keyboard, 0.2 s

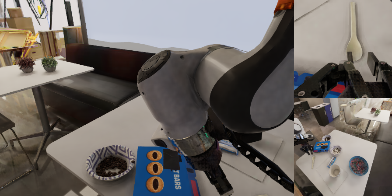R 173 374 317, 48 88 7, 16 0 -99, 30. Camera 445, 0 41 91, 100 1 0

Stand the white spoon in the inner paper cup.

> x1
